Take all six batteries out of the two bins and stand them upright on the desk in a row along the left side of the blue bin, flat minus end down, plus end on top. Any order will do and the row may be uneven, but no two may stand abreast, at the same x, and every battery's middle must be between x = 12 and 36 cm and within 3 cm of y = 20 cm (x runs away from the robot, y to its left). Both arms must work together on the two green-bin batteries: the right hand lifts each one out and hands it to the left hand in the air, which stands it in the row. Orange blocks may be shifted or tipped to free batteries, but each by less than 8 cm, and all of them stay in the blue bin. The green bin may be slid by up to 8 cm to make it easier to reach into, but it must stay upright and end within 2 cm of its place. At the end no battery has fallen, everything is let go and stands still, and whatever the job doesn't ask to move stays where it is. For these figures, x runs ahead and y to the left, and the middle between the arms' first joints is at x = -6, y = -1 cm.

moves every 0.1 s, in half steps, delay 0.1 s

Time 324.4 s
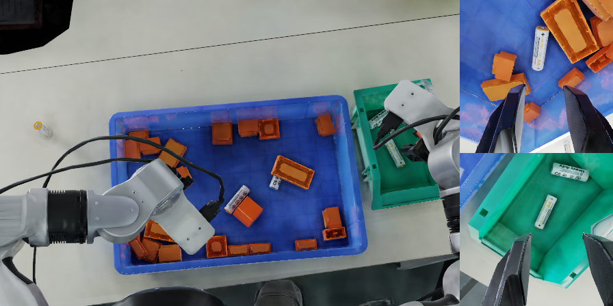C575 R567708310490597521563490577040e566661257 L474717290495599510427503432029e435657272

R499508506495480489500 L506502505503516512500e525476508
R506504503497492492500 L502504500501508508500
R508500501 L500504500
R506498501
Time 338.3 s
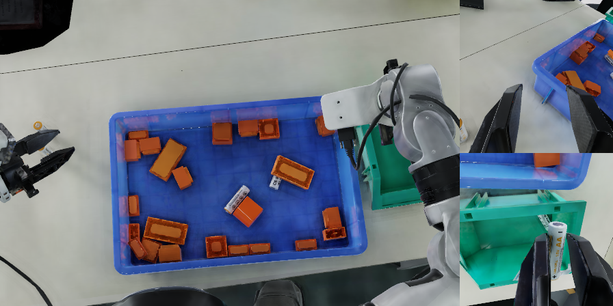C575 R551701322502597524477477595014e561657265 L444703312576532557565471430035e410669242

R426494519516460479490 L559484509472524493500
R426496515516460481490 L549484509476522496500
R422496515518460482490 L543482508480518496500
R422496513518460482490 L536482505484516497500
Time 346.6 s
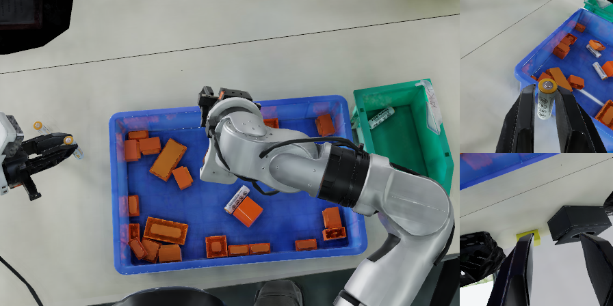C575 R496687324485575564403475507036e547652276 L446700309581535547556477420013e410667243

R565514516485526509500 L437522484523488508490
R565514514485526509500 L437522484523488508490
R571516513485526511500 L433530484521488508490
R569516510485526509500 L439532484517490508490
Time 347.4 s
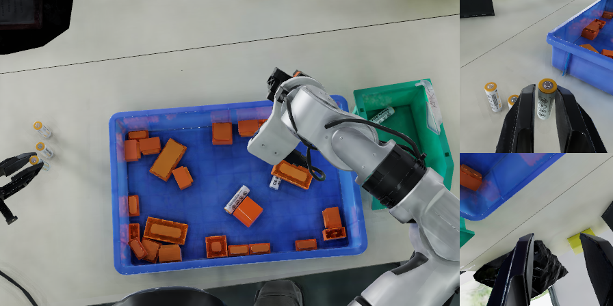C575 R520692329495583555415468541036e556655270 L431712306574526562565496424013e411677240

R574520503483528510500 L489548491495500506490e514538503
R568520500485526511500 L491542491496500504490
R569522496485526511500 L489530493497498506490
R573526495483530512500 L489526493495498506490
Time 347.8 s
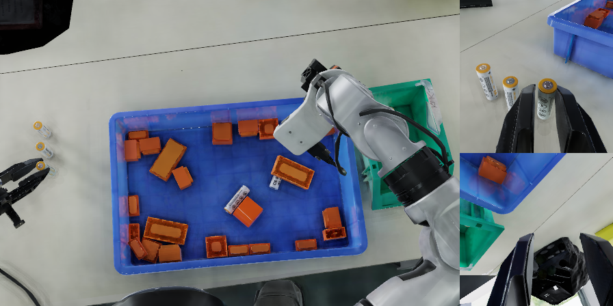C575 R532695330498587549424466555036e559655267 L431718306573526563565497424013e414683241

R563522494485526511500 L493522491
R563524490485528511500 L493518491
R572530487483532512500 L495514493
R557526487485526511500 L497512494
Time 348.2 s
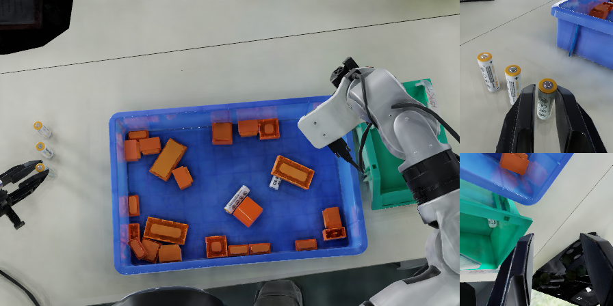C575 R543698329499590543436466569036e560656266 L430721306573527563566497425013e415685242

R554526485485526511500 L497510494498502502517
R554528479483528510500 L497510492498502502517
R557530475481530510500 L495508491498502502513
R549528474483528510500 L493504491
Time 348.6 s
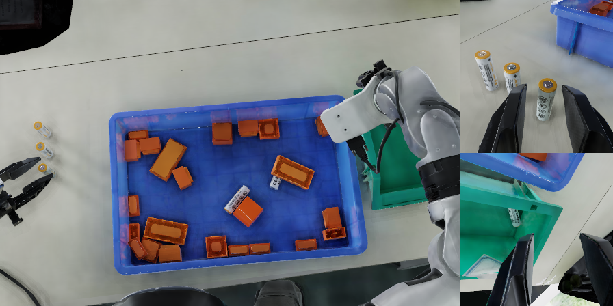C575 R551702328499593536450468581036e561657265 L430722306573527563566497425028e415686243

R536524475485522509500 L487500487
R530520477487520507500 L484498482
R524518480489516505500 L472484473
R522516482490516503500 L469476471
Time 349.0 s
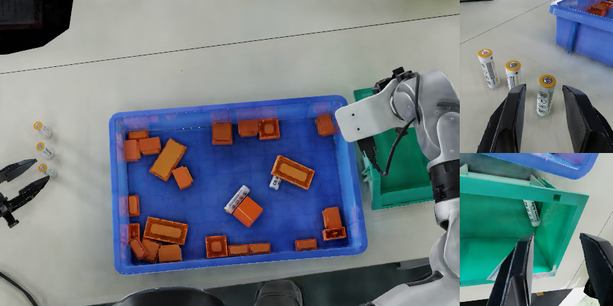C575 R556705325498595531461471588036e562658264 L428721304573527562565497424029e415685242

R518514484490512501500 L476476474
R516512483492510501500 L486480483
R513512485492508501500 L489480487
R511512485494508501500 L491482489
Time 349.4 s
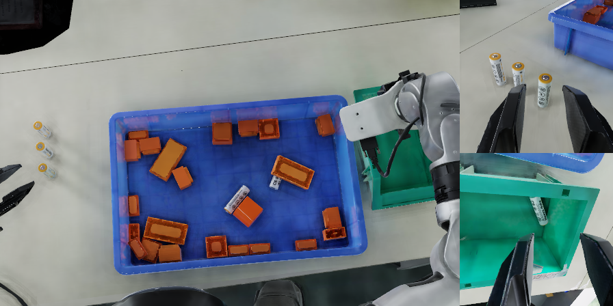C575 R558706324498596528466473590036e562658264 L425715301573527563565498424029e412681239

R509510487494506501500 L493486489494498501500
R509510487494506501500 L491490489494498501500
R509510489494504501500 L491490489
R509512487494504501500 L491490491
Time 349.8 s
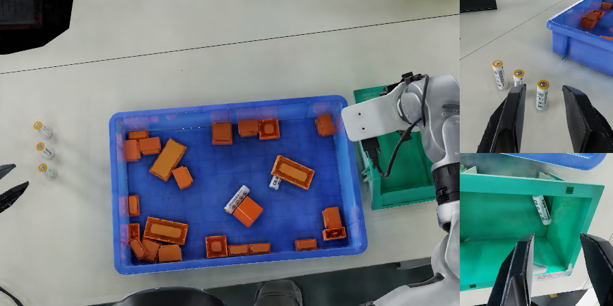C575 R559707323498596528469473591036e562658263 L424712301573527562565498424029e411678237

R511512487494506501500 L491490489
R509510489494504499500 L493496491
R509508491494504499500 L493502493
R509508489494504499500 L493506493
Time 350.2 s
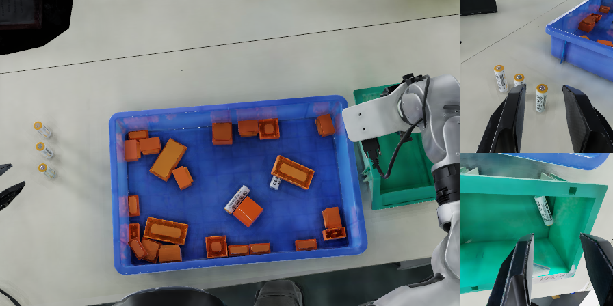C575 R559707323497596527470474592036e562659263 L424710300573527562565498424029e410676236

R507506491 L493506493
R505504492 L495504493
R505504494 L493506493
R502502496 L494506495
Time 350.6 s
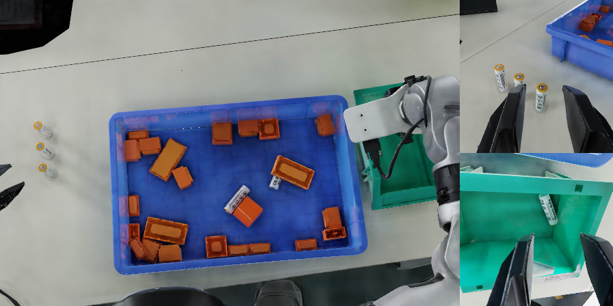C575 R560708322498597525471475592036e562659263 L424710300573528562565498424029e410676236

L496504498
L498504498
hold
hold
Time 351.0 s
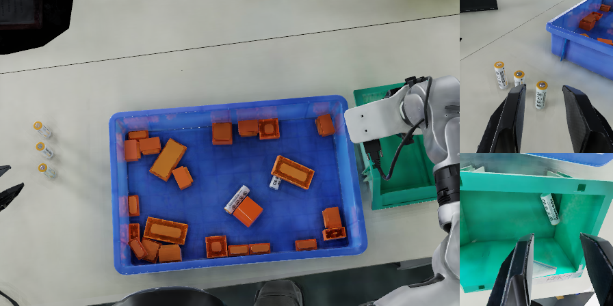C575 R560708322498597525471476593036e562659263 L423710300573528562565497424029e410676236

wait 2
R497526510500500500495 L502492498506506505500
R496554518500500500495 L504484498509514507500
R500568520 L512472497517524516500
R506568519 L516466497524532518500
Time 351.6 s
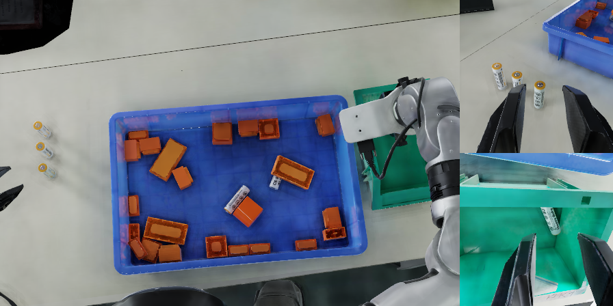C575 R558714323496597524472476593032e561661265 L423709299575529559562500422029e410675236

R506560517 L525468494524536520500
R507554515 L524466496526534522500
R509540511 L531472493526536522500
R509530507 L533472491526536522500
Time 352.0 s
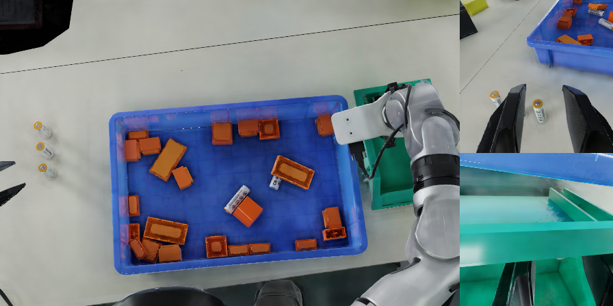C575 R558725326496597524472476593032e558667269 L427703298583531547544518412029e410675240

R508520505 L537474491526536520500
R506514503 L541478490526538520500
R506510503 L545478492528538521500
R504506500 L547480490526538520500
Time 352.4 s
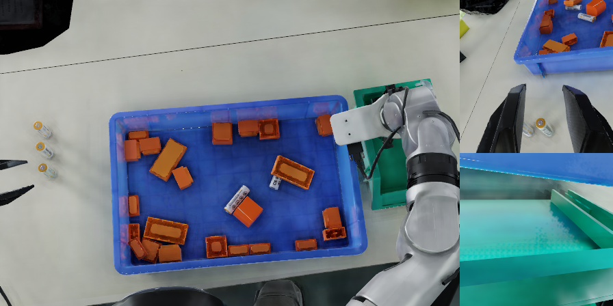C575 R558729327497597525473475593032e556670270 L433699297587535534521536409029e411673242

R504506500500498498495 L551486489526538520500
R502508500500498498495 L551486489526538520500
R502508500500498496471 L553490489526538522500
R500508498498498496473 L555490489526538520500
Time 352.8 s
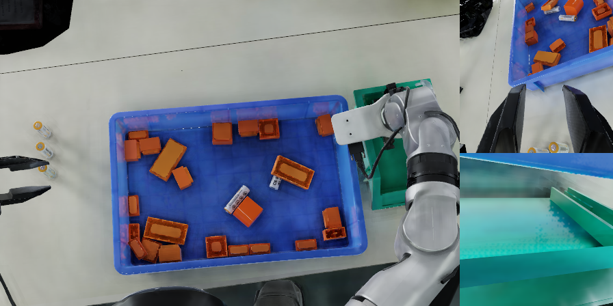C575 R559729327496597526473474593022e555670271 L441696295588542521497550413029e411672244

R500506498498498498485 L557494487526538520500
R502504496498498498486 L557496487526538520500
R503488494498498498486 L561498488526538520500
R501472490 L561500488526538520500e508482523
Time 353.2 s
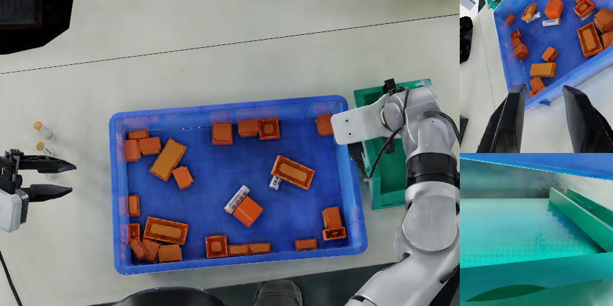C575 R559729327497597526472474593015e556669270 L449695293585551509472560425029e412670247

R501446488 L561502488526540520500e510484525
R495428491 L560508483524540520500
R489422493 L560512483522538520500
R489424491 L562508486524538520500
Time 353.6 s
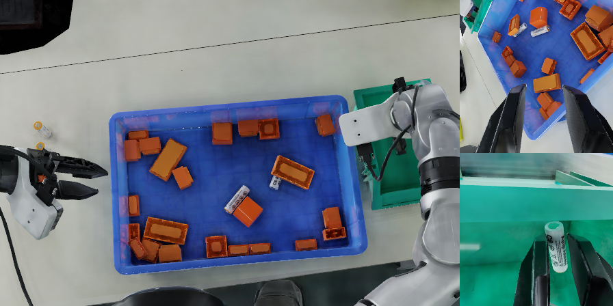C575 R561720324499597524472477593014e560664267 L459696291579561499450565443029e413668251

R491426491 L561508490526538520500
R491426491 L561510492526538520500
R490450497 L559512491526538518500
R490476501 L557512491526536518500
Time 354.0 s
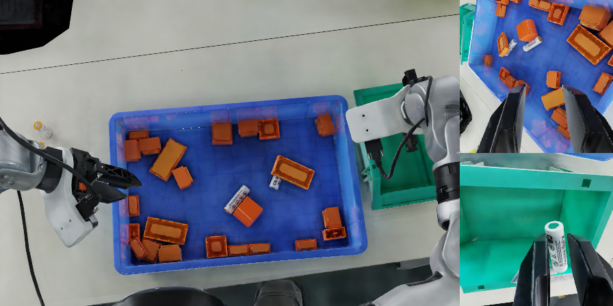C575 R561708322499597524472477593014e562659264 L469698289570571492431564465029e416668256

R492490503 L555514491526536520500
R493490505 L555514493526536520500
R495492506 L553518493526536520500
R495492506 L549520492526536520500
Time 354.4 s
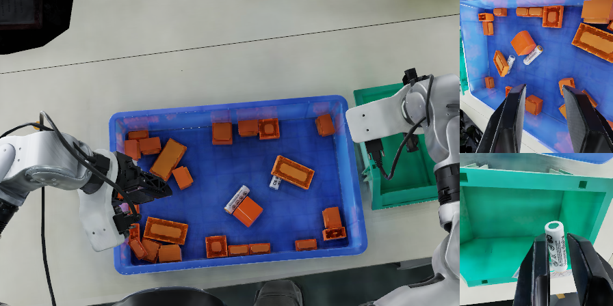C575 R560707321499597523471477593014e562658263 L478701288559580489419558491029e421669262

R495492506 L547522494526538520500
R498494504 L547524496526538520500e545490536
L543526496528538521500e545488534
L539530496528538521500
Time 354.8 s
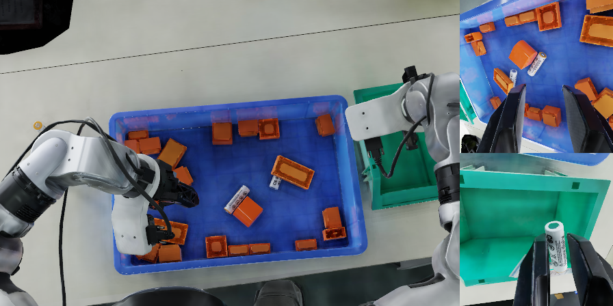C575 R560706322498597525471476593014e562658263 L486706287546588490413548516029e429670268

L539532494526538520500
L537528495526538520500
L522518500519526514500
L516516501517522512500
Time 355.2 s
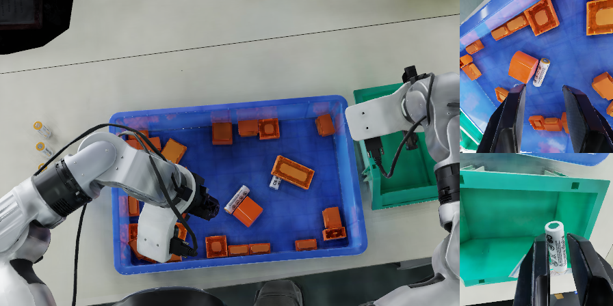C575 R560706322498597525471476593014e562658263 L491711286534594494415534539029e436670273

L516514501517522512500
L520514500517524512500
L516510501515520509500
L514510501513518507500
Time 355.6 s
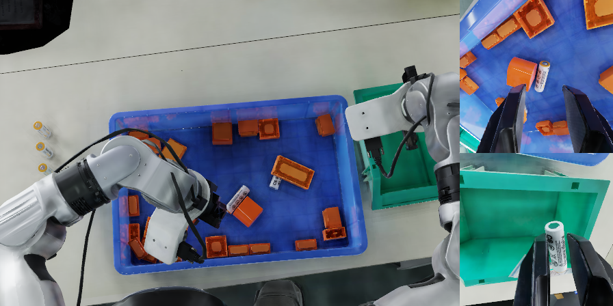C575 R560706322498597525471476593014e562658263 L493715286527596498417525550029e441670274

L514508501511518507500
L514508501511518507500e521490508
L514510499511518507500e522490506
L512508499510514505500
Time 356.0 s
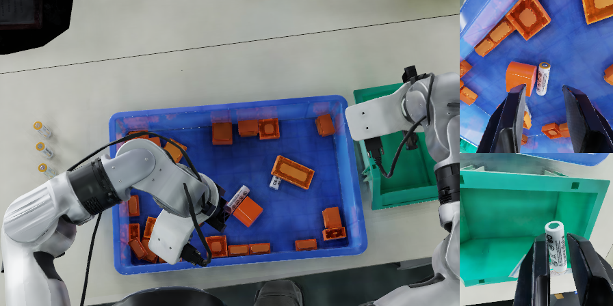C575 R560706322498597525471476593014e562658263 L494717286523597501421518558029e443670275

L510502497508510503500
L508496499506508501500
L508494499504508500500
L508494499504506500500
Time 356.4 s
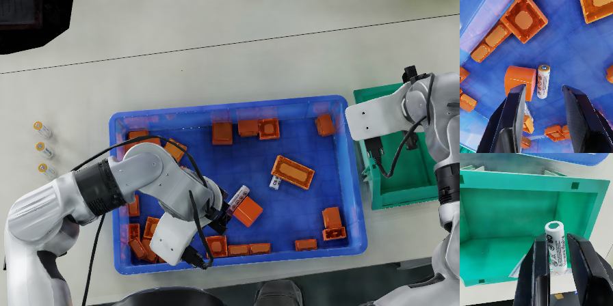C575 R560706322498597525471476593014e562658263 L495719286521598502422515561029e445670275

L508494499502506500500
L506496499
L504498498
hold
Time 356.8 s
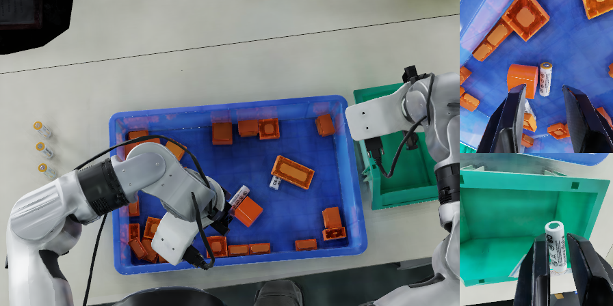C575 R560706322498597525471476593014e562658263 L496718286521598503423515563029e445670275

hold
L502518500502500498495
L502538498502500498495
L506552501
L510552505
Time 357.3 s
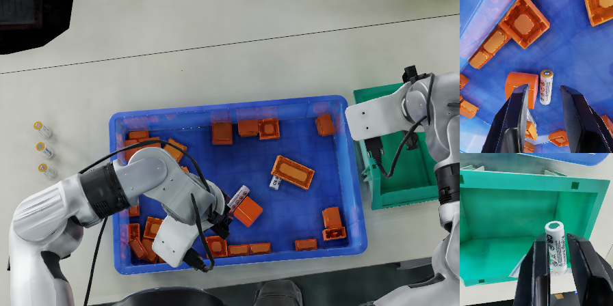C575 R560706322498597525471476593014e562658263 L496722285521598503424515563024e445673275

L507542507
L503534506
L509522511
L514514517
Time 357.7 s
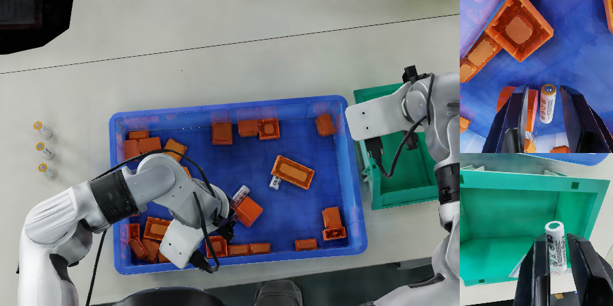C575 R560706322498597525471476593014e562658263 L497729286522598504424515563024e447677274

L514508521
L514504523
L507502515
L501502506
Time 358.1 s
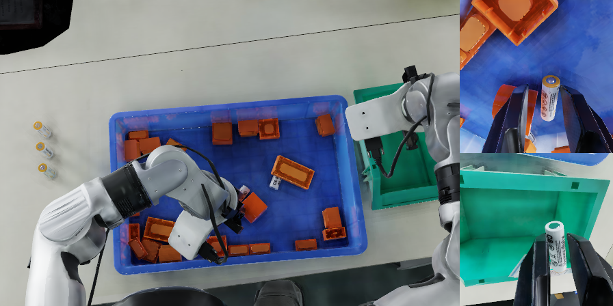C575 R560706322498597525471476593014e562658263 L500731289522598504424515563024e451677275

L498504502
L498504502
L500504500
L500506498
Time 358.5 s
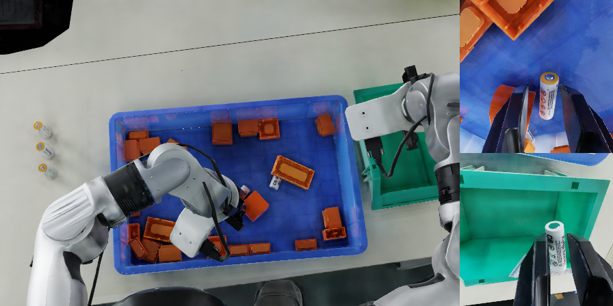C575 R560706322498597525471476593014e562658263 L501731290522598504424514563024e452677275

L500506498498500500475
L500506498498500500475
L498504498498500500487
L498502498500500500487
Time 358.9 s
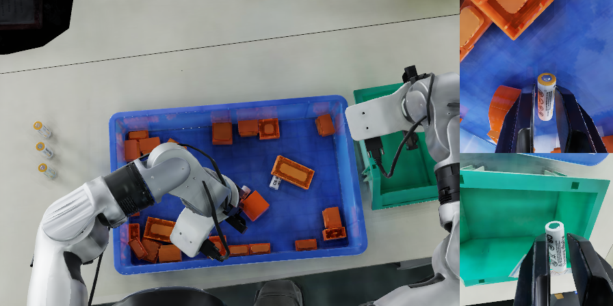C575 R560706322498597525471476593014e562658263 L501731290522597504424515563014e452677275

L498490498500500500487
L496480498
L492458495
L492440495
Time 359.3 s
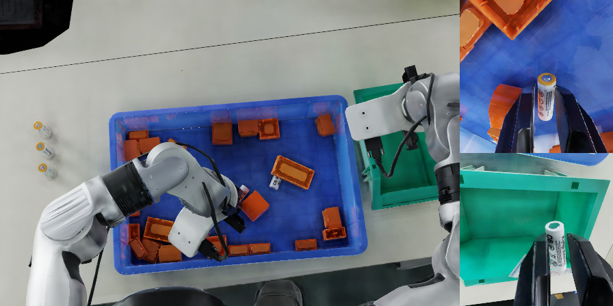C575 R560706322498597525471476593014e562658263 L500729290521598504424514563014e451675275

L493430493
L493428489
L497452490
L499480490
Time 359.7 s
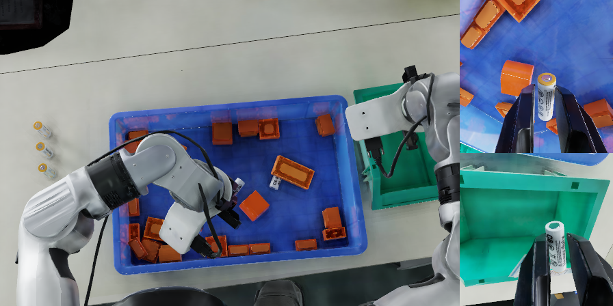C575 R560706322498597525471476593014e562658263 L498718290521598505424513563014e449669276

L501496494
hold
hold
hold
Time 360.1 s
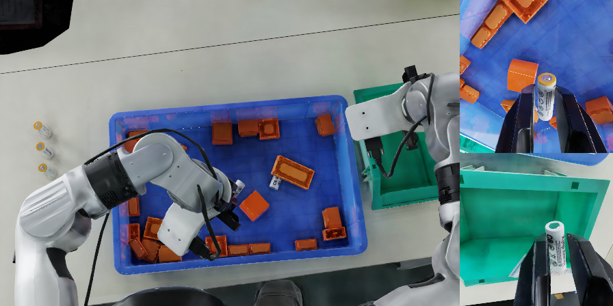C575 R560706322498597525471476593014e562658263 L498716289522598504424514564014e448668276

R495498506504496498490 L498494500494492495490
R491494511508490499490 L496492502489486491490
R480488516514480499490 L492486501481476484490
R474484522520474498490 L490480499478472480490
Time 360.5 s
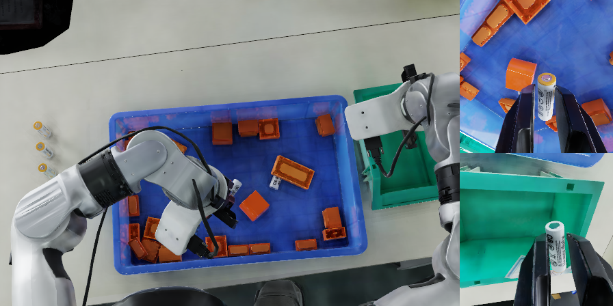C575 R559705323496596528469473591014e562658263 L497716289524597501422519559013e446668276

R466484523522470498490 L488478499476468478490
R462486523522470496490 L488476497474468476490
R458486520522470498490 L484478497474468474490
R454488518522470498490 L480478498474468474490
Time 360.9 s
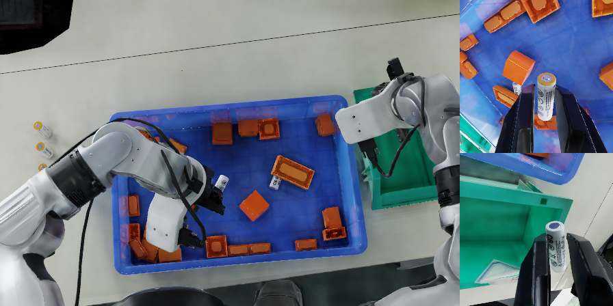C575 R553703327491592539455462581014e563657262 L493713289536593493415535539013e439669274

R450488516524468498490 L478476498476470474490
R447492513522468496490 L476476500476470476490
R443492509522470496490 L472478499474468476490
R439494508522470498490 L470478499474468474490
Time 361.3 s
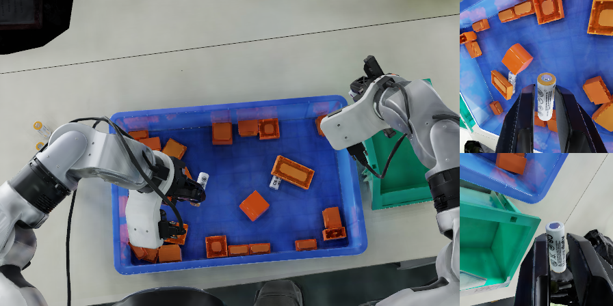C575 R545700330484586549442452565014e563657262 L488710289549586489415551515013e431670270

R433494506522470498490 L468478501476468474490
R433494506524472498490 L468478503476470474490
R427494503524470498490 L466478503476470474490
R428494501524470498490 L461480504476468474490
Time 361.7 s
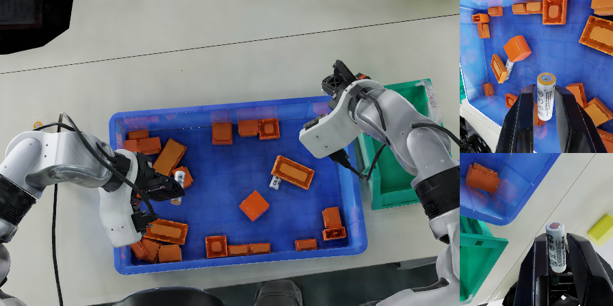C575 R534699331475579557432444548014e563658262 L481708289563577488422562489013e423671264

R426494501524470498490 L458482502476468474490
R424496499524470498490 L457482504476468474490
R422494497524470498490 L455482504476470474490
R422494495524470498490e493526513 L453482504476470474490
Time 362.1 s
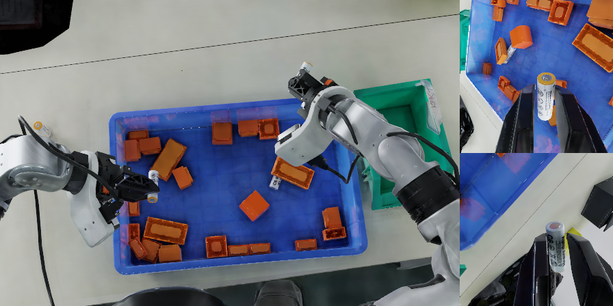C575 R521698331465571562425439527014e562659263 L473705290575566491436568465013e418671258

R422494493524470498490e491528515 L451486504476468474490
R422490493526470498490 L449488505476468476490
R422482495528470499490 L449490505476468476490
R423490491526470498490 L447492505476468476490
